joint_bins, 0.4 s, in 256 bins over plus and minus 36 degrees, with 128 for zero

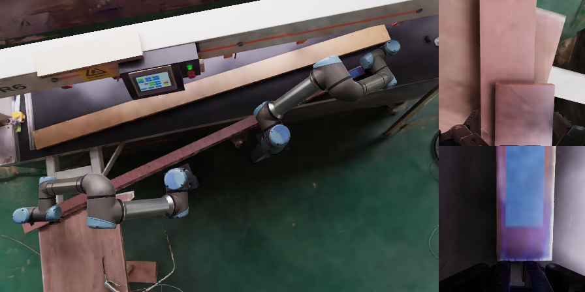R joints 5 -46 74 -118 -90 3, 198 -1037 -3, 0 0 -100, 100 4 0, 14. L joints 161 -49 76 -117 -90 -201, 106 1038 12, 0 -1 -100, 100 5 0, 88. Camera -140 110 1701, 14 -6 -99, -38 -92 0

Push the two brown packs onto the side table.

128 121 141 122 128 128 42 128 127 131 126 128 128 255
